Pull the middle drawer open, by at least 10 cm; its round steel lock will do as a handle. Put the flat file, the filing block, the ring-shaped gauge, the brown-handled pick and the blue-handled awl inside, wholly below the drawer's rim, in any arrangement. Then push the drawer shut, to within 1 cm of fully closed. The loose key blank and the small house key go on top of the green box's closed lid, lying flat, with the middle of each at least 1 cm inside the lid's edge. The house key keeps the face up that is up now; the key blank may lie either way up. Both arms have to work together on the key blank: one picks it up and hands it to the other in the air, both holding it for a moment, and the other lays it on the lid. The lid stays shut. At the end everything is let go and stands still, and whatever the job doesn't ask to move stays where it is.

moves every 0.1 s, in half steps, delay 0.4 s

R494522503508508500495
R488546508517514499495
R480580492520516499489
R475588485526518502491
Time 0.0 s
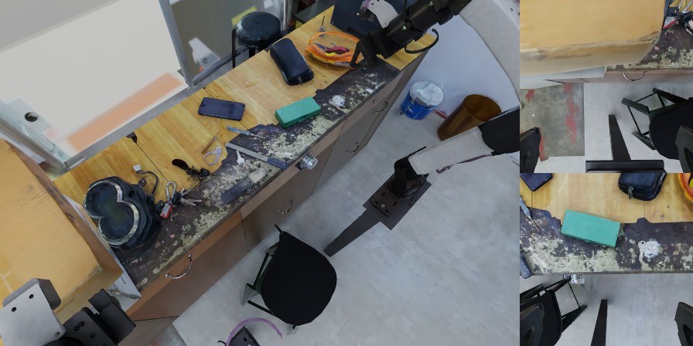C563 R561613392466589532569500573090 L434613246468588535573499568090

R471596479528516505487
R468600476529514507491
R464600475529512510493
R459598476530510514500
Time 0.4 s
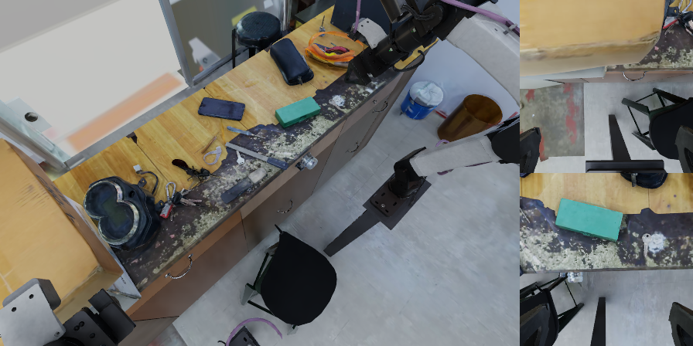C563 R558628387471590533570496572077 L434613246468588535573499568090

R454594476532508521500
R448590477534506526500
R433580481534506540500
R416570485535504551500
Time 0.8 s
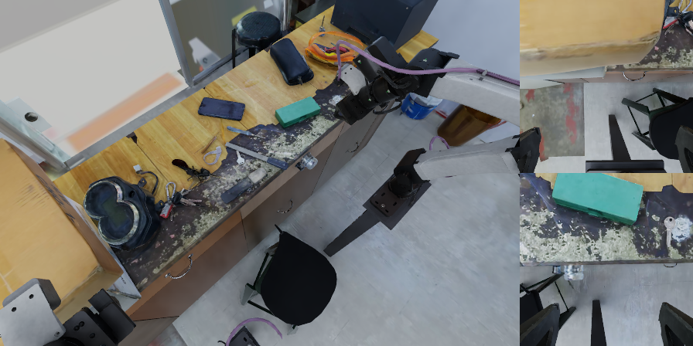C563 R555652376474588539568488573067 L434613246468588535573499568090

R402552502532504568500
R390532516532504584500
R399516530529506584500
R408508532526504581500
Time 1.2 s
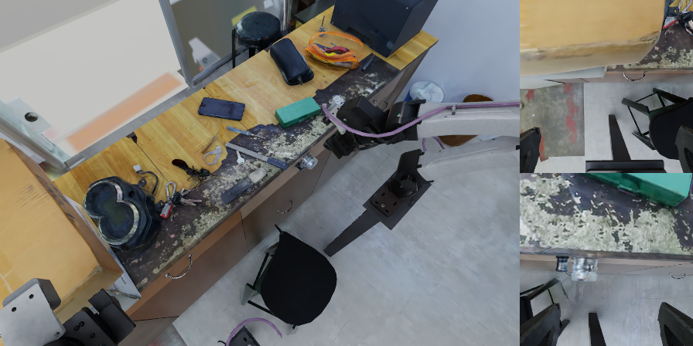C563 R550674367466582547564483575067 L434613246468588535573499568090

R469572515513504539500
R535642500501506496500
R541614497500506492500
R514550505503506506500
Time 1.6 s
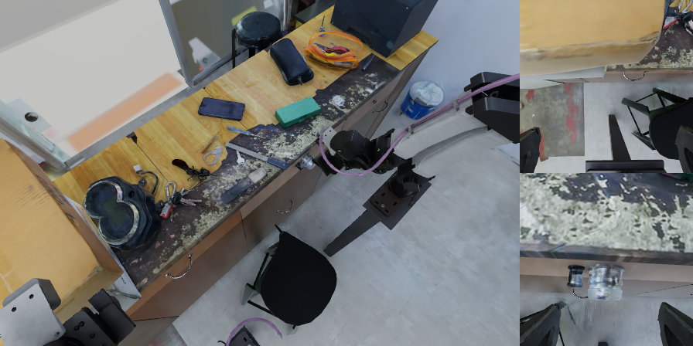C563 R544688366454572552566489574067 L434613246468588535573499568090

R454468523513504533500
R443452526513504536500
R470470518508504521500
R485482511506504511500
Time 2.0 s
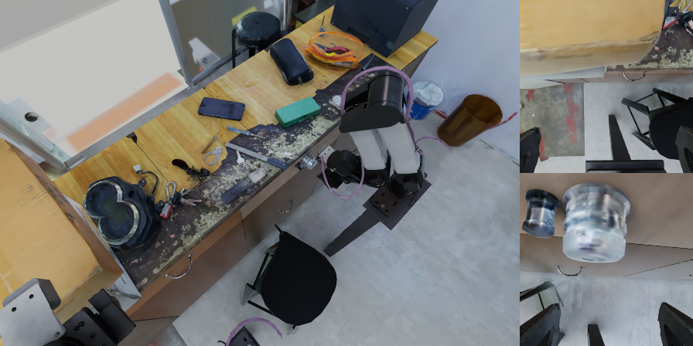C563 R555712363467581548563481575067 L434613246468588535573499568090

R492488509505504507500
R496492507504504504500
R497494506
R499496504
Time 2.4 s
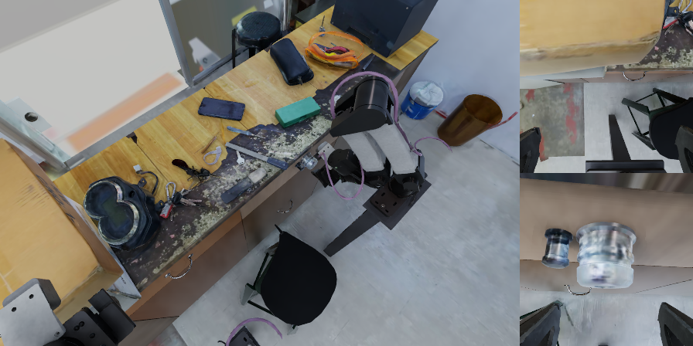C563 R548707365456574551566487574067 L434613246468588535573499568090

hold
hold
hold
hold
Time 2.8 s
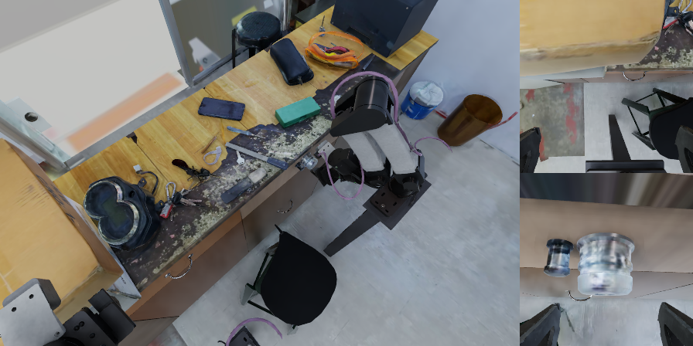C563 R548706366456572553567487573067 L434613246468588535573499568090

hold
R503502497
R503504497
R490512505500498500500 L522494532500522500466
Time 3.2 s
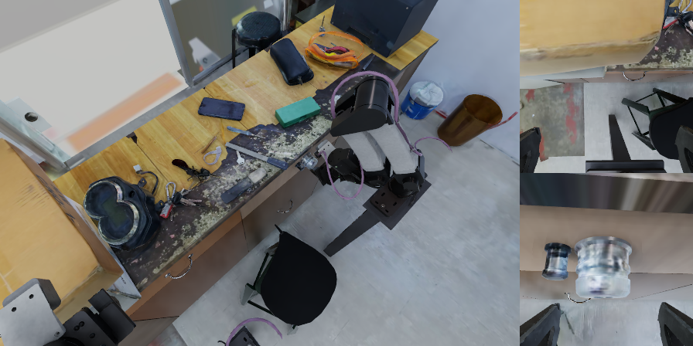C563 R547705367456572554568487572067 L434613246468588535573499568090

R475522512500494503500 L546488562499544499466
R475536515500494500500 L569482605500568500465
R479544516497494497500 L580476626500578503482
R490530507497494497474 L574488647503576506486
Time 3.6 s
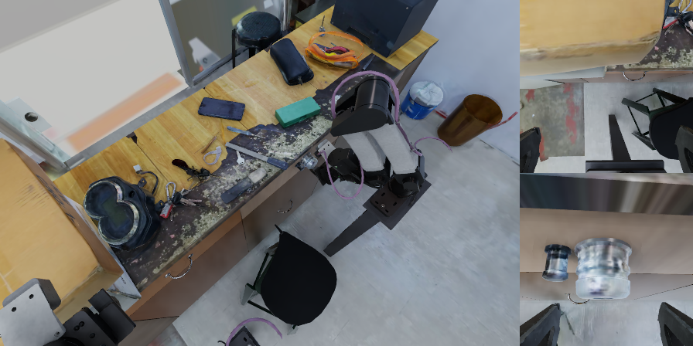C563 R547705367456571554568488572067 L434613247469588536574499567074

R499518501497496497474 L559502660509568508494
R507514493496496496486 L535526666510550509500
R509518490495496493494 L520542670515538511500
R537524463478496482494 L509564664512528508500
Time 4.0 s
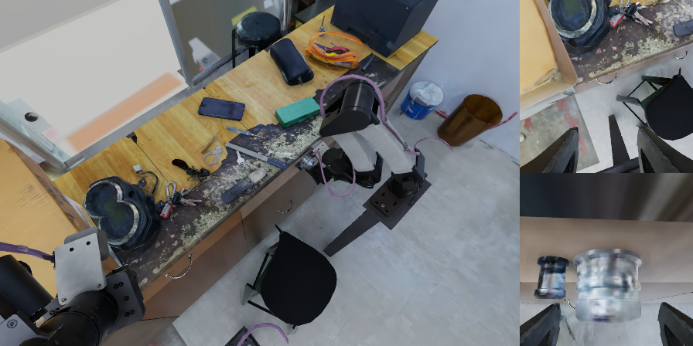C563 R544711370456571554569488572054 L448612268488589545596499528037

R564528437461496472494 L505580657510522507500
R579520420452496469504 L505586651507518504500
R586514410448498468500 L507588648506516505500
R588516404446500467500 L509590647504514504500
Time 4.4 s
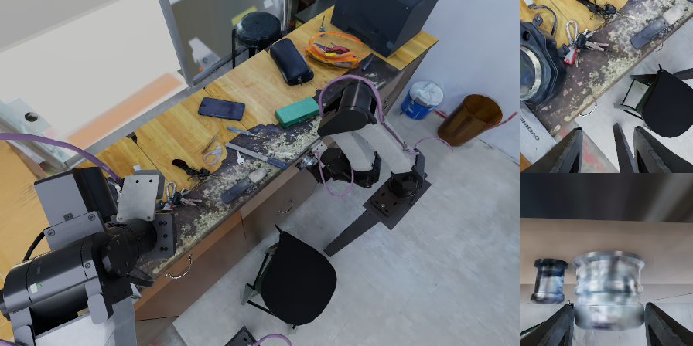C563 R544711370456572554569488572047 L455620293500588548600500501033

R590518406446502467500 L510590643504514504500
R569518428459502473500 L509584644504512504500
R550518448471500481500 L507578645504510504500
R535518465480500487523 L511578644503510503500
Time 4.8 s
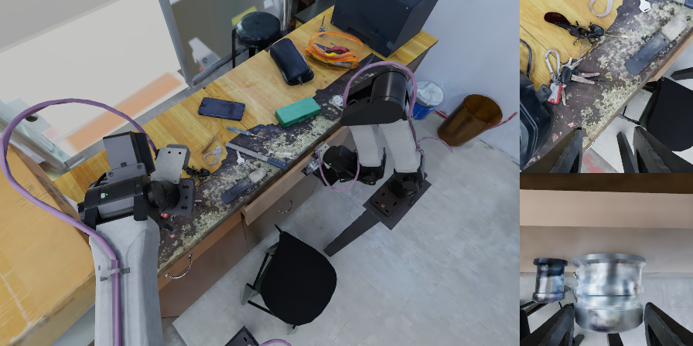C563 R551710362465585539568494573047 L458639315505589544600499490033

R533518470484500488523 L513586637500510503500
R531484472487500491512 L514592627496508502500
R524446474490498493500 L515598620493508502500
R519400477493498496500 L513584604493506502500
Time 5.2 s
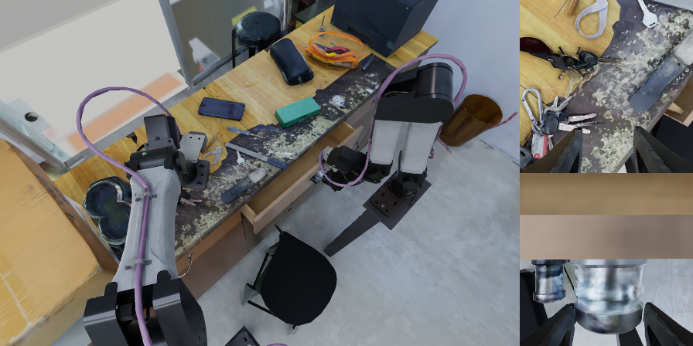C563 R557711356472592528568498573054 L460656336508591541599498484033

R533382476492496488500 L513574583490506502500
R542414463490460458487 L509542546493504502500
R548452451490424431487 L504518522499502501500
R516496447496388425479 L503506497
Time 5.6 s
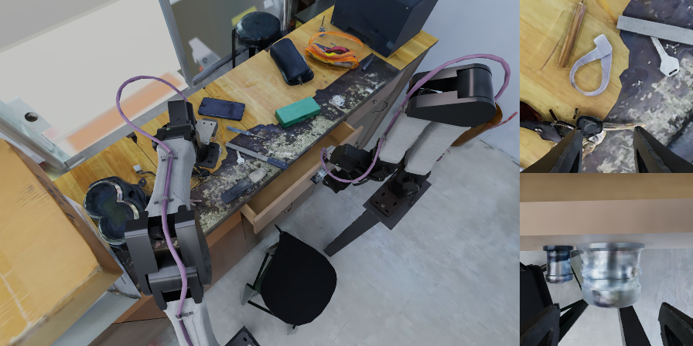C563 R555700354465589528568504573067 L462672358510591540598498480033

R477506451500366441485
R449506458497362459491
R433500463495364473500
R424500468492366485500
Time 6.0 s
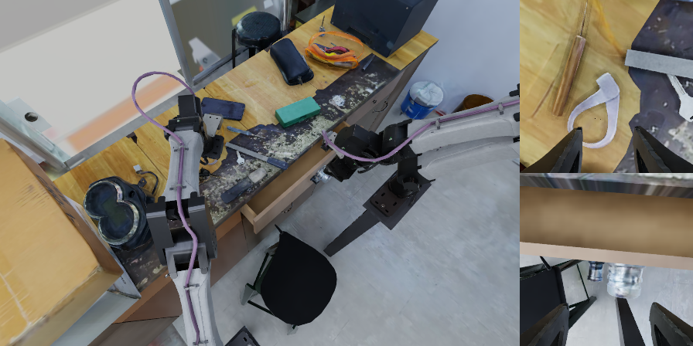C563 R553686351472594520550496587048 L463677365510591540598498478033

R425506466490368488500
R428516466487372491500
R427520468487376493500
R438522476487406496500
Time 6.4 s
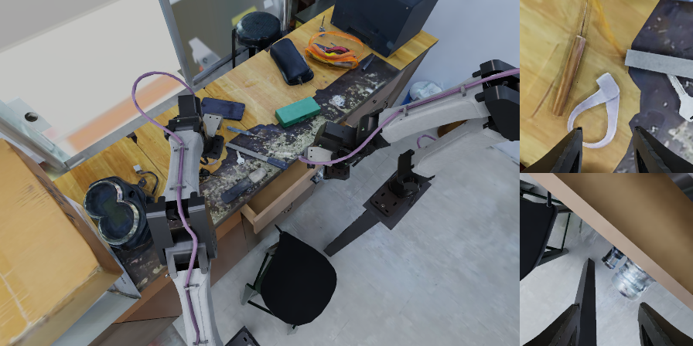C563 R546688345485599505489493599039 L462677365510591540598499478033

R448522482487436496500
R474516484490462496500
R489510485491478498500
R501506484491486498500
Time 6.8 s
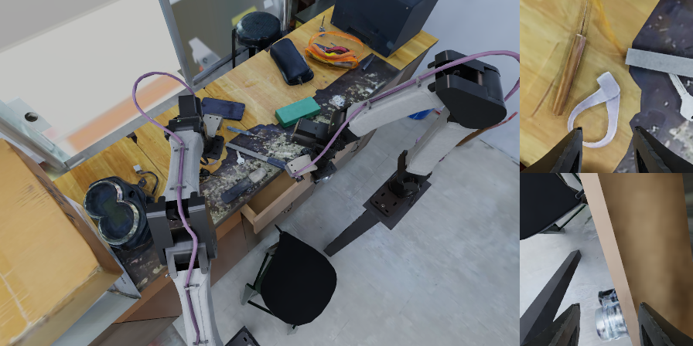C563 R535691342490599494439499579039 L463677365510591539598499478033

R501506484491488498500
R501506484491490498500
R502506486493492496500
R501504487494494497500
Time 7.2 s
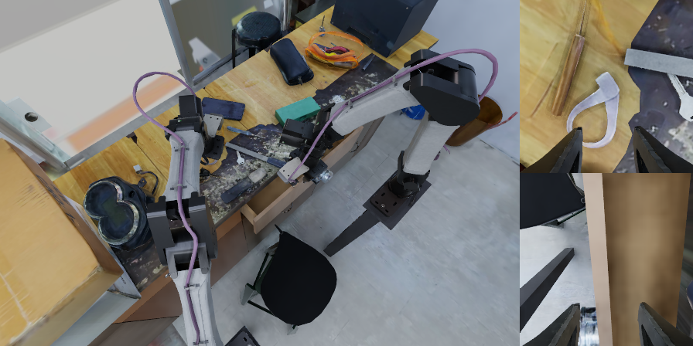C563 R532692342491599492430500571039 L463677365510591539598499478033

R500502492496496499500
R500500494
hold
hold
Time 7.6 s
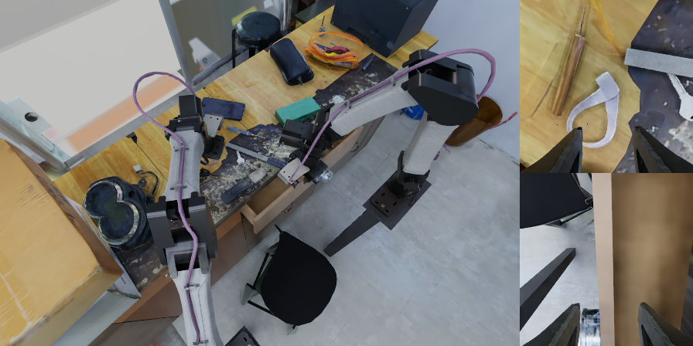C563 R532693341492599489428502569039 L463677365510591539598499478033

hold
hold
R483524506503502506500 L503520514504502501500
R467548513505502513500 L508540527509504502500
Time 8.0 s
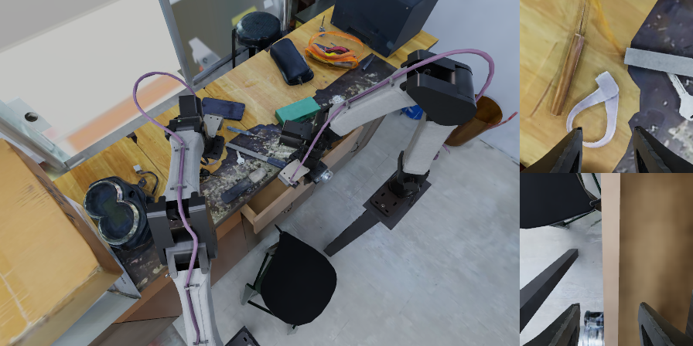C563 R532692340492599488427503568039 L463677364510592539598499478033

R495552490503512508500 L507552522507504501500
R530540462502522504500 L505560515503502500500
R561520440500524500500 L502568504497500500500
R563502435503524503500 L500570497493500499500
R580498422497518497500 L499570486490500499500
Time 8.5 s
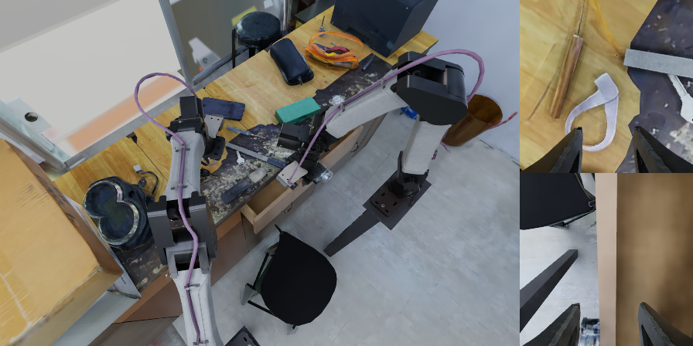C563 R531698340491599488427502569039 L464679366510591541597500477033

R590496414493514493500 L499570480486500498500
R590498414491510492500 L499568477484500499494
R589498419493508493500 L499564480484498499494
R589500427494502492500 L501558482487498499488
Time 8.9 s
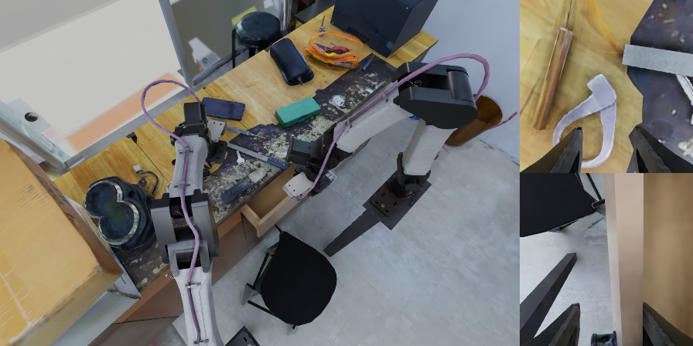C563 R539701331488599492431497573039 L464686365510592538597499477033

R592502433495498490500 L501560482486498498488
R587472471498494479500 L504554484489500498488
R584442507500492467500 L504548487490500496490
R564418554499526472500 L505546488491500495492
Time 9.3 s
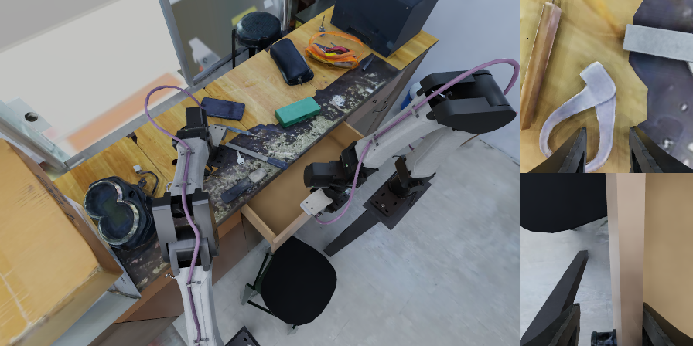C563 R551701318490599491429499570039 L464689363509593536597499477024

R547412584502558480500 L505542491491500495494
R529438622502588491495 L507528498497500494495
R515462639504604498495 L506514505500500494495
R516480654504612496494 L508484497497500494504
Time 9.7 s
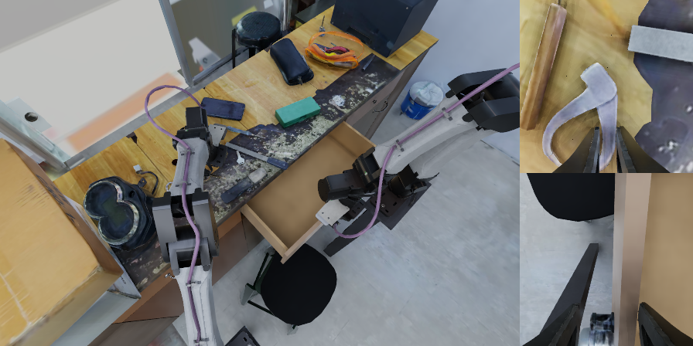C563 R559693315497599490428505569039 L463689364508593537597500477010

R513482659507612495500 L509456487494500495500
R518482666505608494495 L545428490500502494500
R524484669505602491500 L582404500507502495500
R532486666504592490500 L626400502513506495500
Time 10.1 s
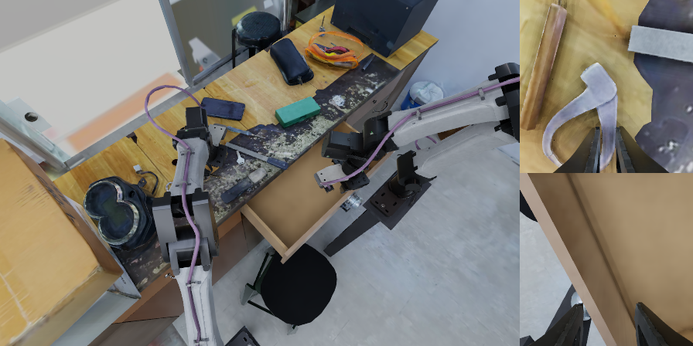C563 R559685337494599491472507596033 L463689363508593536597500477010

R535486663501584487500 L656408499514508497500
R539484658499574486500 L661440488510510498500
R542484655495568485500 L654464484507508498500
R544484650494560483500 L644482483504506498500
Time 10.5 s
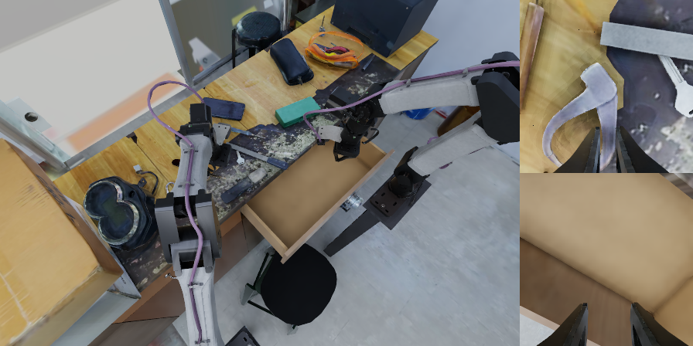C563 R559683365494600494529508595028 L473681362511593534596499474010

R548484645491556483500 L639482485504504498500
R543488624494546486500 L641478486506504497500
R538488606495536487500 L644478486506506497500
R527494563500522492500 L647490494508506497500
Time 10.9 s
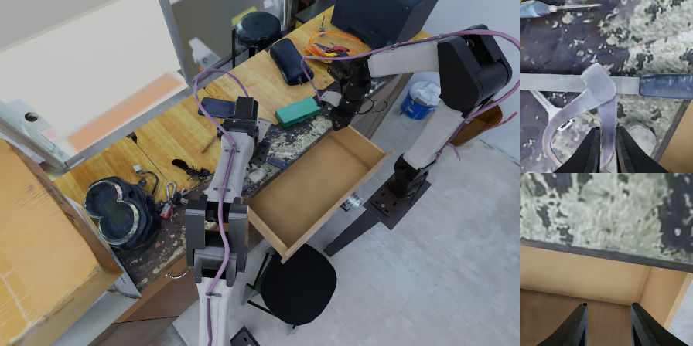C563 R562681395496600494562508578028 L502676357515593533593499462010

R518498536503512494500 L646510501510506495500
R517500508503508494500 L599564499503502497500
R517500505503506494500 L552602496497500500500
R517500505503506494500 L513584507
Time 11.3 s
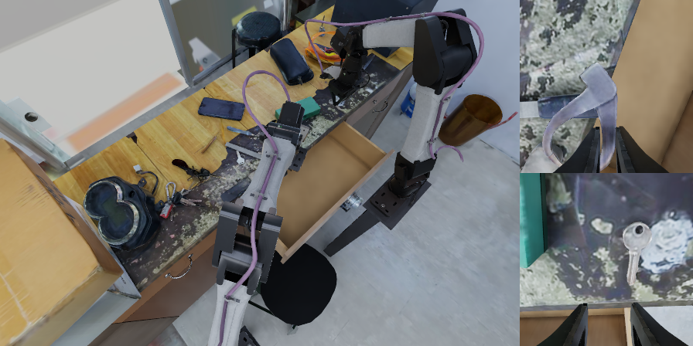C563 R565679417497600494575507566028 L528671353519592535589499454010

R517500505503506494500 L491554519500492500500
R517500505503506494500 L493524526504492498500
R517500505503506494500 L491512524506492497500
R514500505501506496500 L491510522504492498500
